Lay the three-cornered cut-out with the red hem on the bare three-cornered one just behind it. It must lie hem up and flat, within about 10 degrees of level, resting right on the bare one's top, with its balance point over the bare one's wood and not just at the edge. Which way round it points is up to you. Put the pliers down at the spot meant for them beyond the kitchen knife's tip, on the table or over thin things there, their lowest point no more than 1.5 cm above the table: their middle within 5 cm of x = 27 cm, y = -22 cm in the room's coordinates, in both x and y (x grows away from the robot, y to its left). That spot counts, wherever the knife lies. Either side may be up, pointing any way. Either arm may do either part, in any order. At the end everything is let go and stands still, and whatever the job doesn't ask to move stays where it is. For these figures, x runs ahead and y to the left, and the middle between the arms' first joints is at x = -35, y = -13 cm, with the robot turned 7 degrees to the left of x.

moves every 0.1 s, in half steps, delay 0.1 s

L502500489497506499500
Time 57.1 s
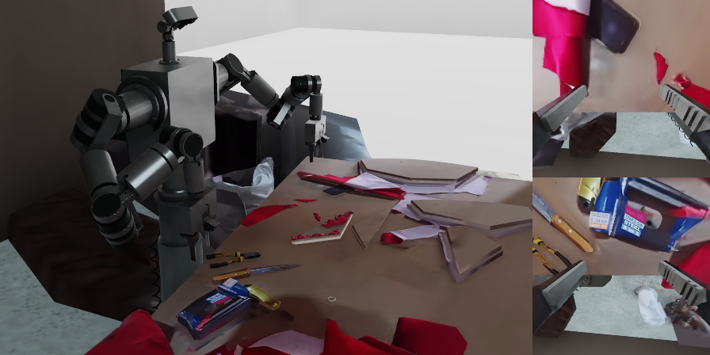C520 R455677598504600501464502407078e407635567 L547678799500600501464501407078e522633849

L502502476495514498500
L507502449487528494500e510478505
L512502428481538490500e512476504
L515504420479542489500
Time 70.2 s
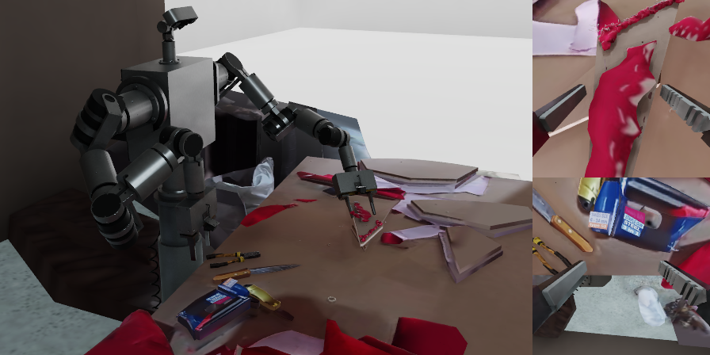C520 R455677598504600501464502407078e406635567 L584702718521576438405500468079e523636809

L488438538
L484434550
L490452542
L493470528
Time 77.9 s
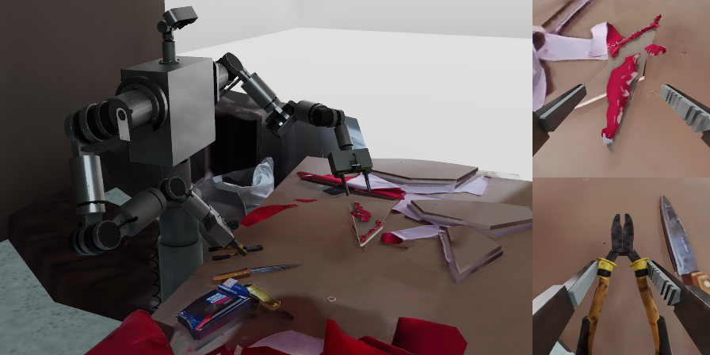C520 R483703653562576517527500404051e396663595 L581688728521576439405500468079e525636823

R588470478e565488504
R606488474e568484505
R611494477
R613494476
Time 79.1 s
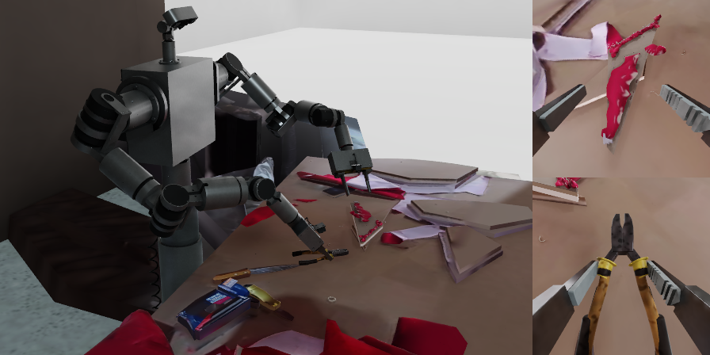C520 R547701636563576517527499404051e439641601 L581688728521576439405500468079e525636823

R523542500
R515540501e515488518
R507530502e512484504
R504518499
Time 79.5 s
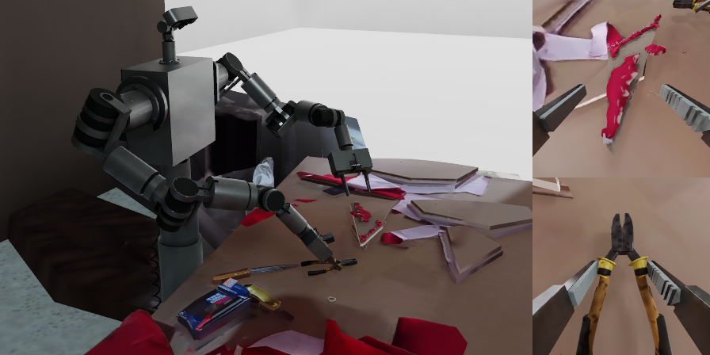C520 R552710636562576517527499404051e444639607 L581688728521576439405500468079e525636823

R500510500
R500506500
hold
Re504490492
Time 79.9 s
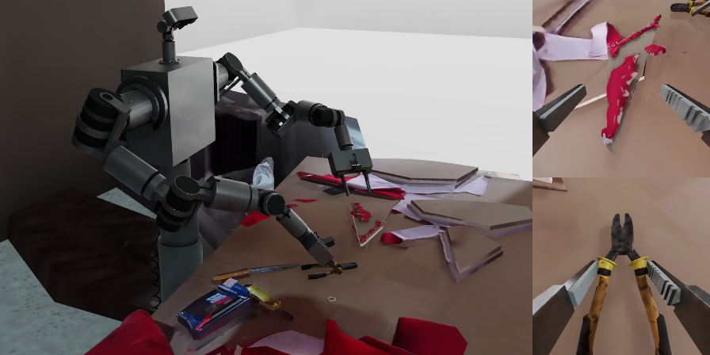C520 R552711636562576517527499404051e445638608 L581688728521576439405500468079e525636823

Re503490490
hold
hold
hold
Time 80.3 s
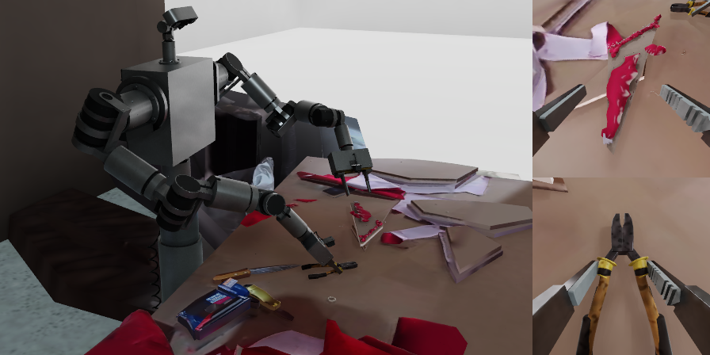C520 R552711636563576517527500404051e445637607 L581688728521576439405500468079e525636823

R500502500500502500527
R500500500500502500527
R500500500500500500520
hold
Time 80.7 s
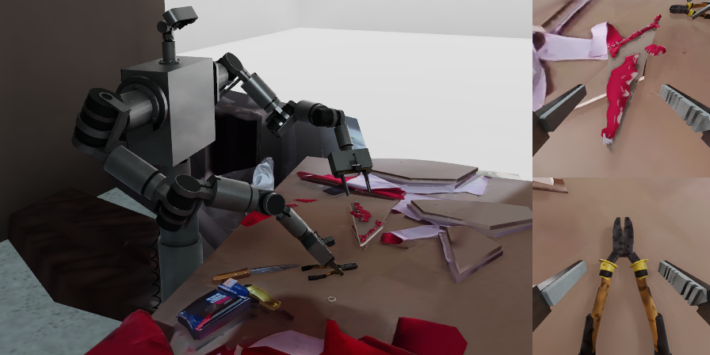C520 R552711636563576517526500404078e445637607 L581688728521576439405500468079e525636823

hold
hold
R497490499
R493482498
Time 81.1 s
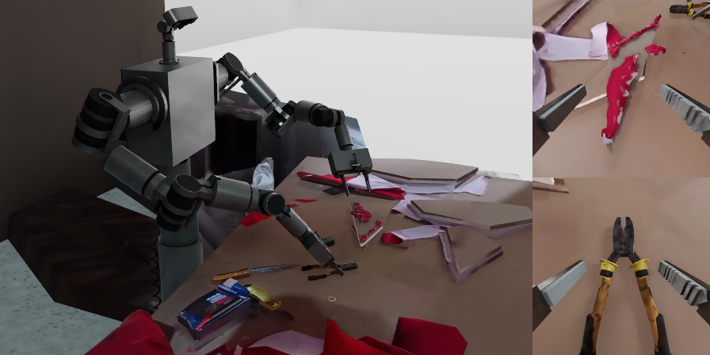C520 R552710636563576517526500404078e445637606 L581688728521576439405500468079e525636823

R485464495
R478448493
R465436485e477480432
R453432483e468482429
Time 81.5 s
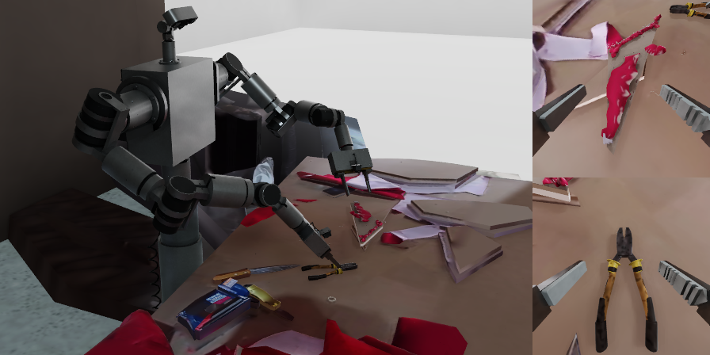C520 R548702636563576517526500404078e443636599 L581688728521576439405500468079e525636823

R463450481
R476468487
R490484495
R499496496
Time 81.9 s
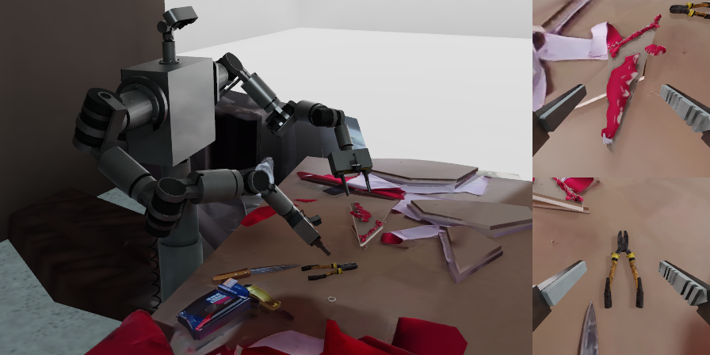C520 R541693634563576517526500404078e438633590 L581688728521576439405500468079e525636823

hold
hold
hold
hold
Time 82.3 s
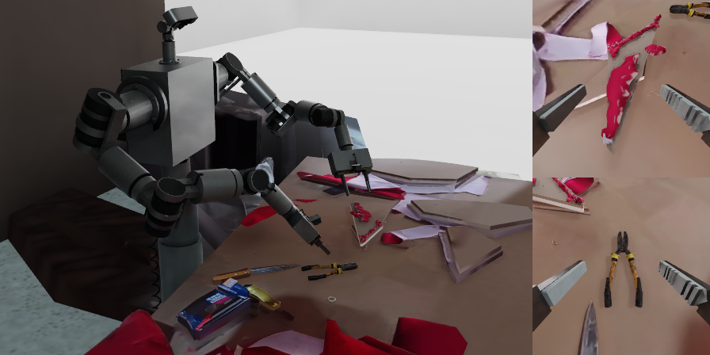C520 R541692634563576517526500404078e438633589 L581688728521576439405500468079e525636823

hold
hold
hold
hold
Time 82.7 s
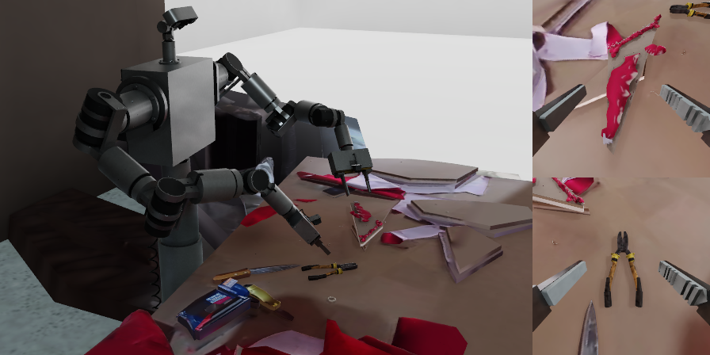C520 R541692634563576517526500404078e438633589 L581688728521576439405500468079e525636823

hold
hold
hold
hold
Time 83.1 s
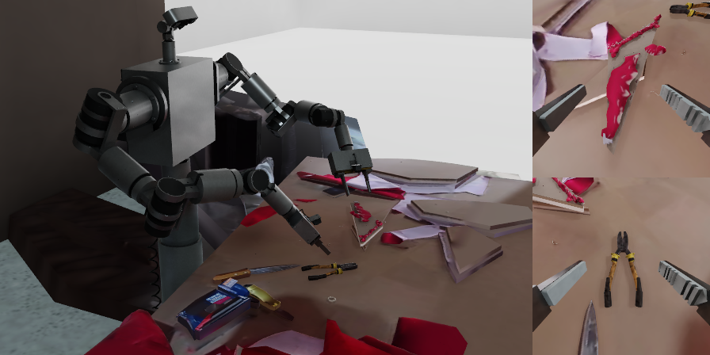C520 R541692634563576517526500404078e438633589 L581688728521576439405500468079e525636823

done
